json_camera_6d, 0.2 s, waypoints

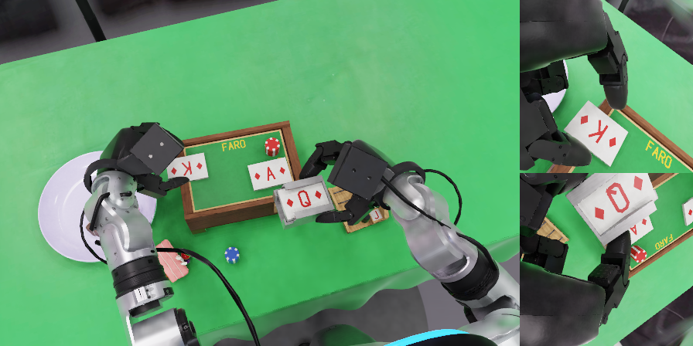R 77 32 644, -67 48 56, -29 -87 39, 53, tips 12 48 133, 11 111 128, -32 41 64. L -126 -16 709, 68 16 72, 21 90 -39, 47, tips 2 -56 124, 2 -114 133, -39 -44 57. Camera 771, 0 -40 -92
{"right": {"position": [0.077, 0.032, 0.644], "rotation": [-0.678, -0.097, -0.728, -0.295, -0.872, 0.391], "gripper": 0.053, "thumb": [0.012, 0.048, 0.133], "index": [0.011, 0.111, 0.128], "middle": [-0.032, 0.041, 0.064]}, "left": {"position": [-0.126, -0.016, 0.709], "rotation": [0.703, -0.414, -0.579, 0.205, 0.897, -0.392], "gripper": 0.047, "thumb": [0.002, -0.056, 0.124], "index": [0.002, -0.114, 0.133], "middle": [-0.039, -0.044, 0.057]}}

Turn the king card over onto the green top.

{"right": {"position": [0.077, 0.032, 0.645], "rotation": [-0.678, -0.099, -0.728, -0.295, -0.871, 0.392], "gripper": 0.036, "thumb": [0.012, 0.048, 0.133], "index": [0.011, 0.111, 0.128], "middle": [-0.032, 0.041, 0.064]}, "left": {"position": [-0.106, -0.022, 0.708], "rotation": [0.794, -0.397, -0.461, 0.214, 0.892, -0.398], "gripper": 0.020, "thumb": [0.004, -0.064, 0.123], "index": [0.004, -0.106, 0.132], "middle": [-0.039, -0.044, 0.057]}}
